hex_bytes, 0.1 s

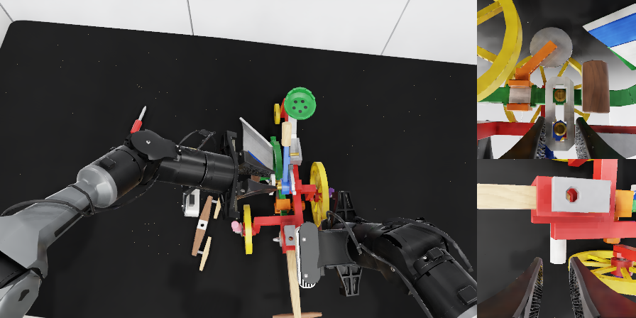R 130 696 134, -28 93 24, -6 -26 96, 19. L 46 702 232, 85 53 1, -4 3 100, 21. Camera 800, 0 93 36, 100 0 0

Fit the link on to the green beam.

800800800800800800D0B7FB7FF804800800800FFF
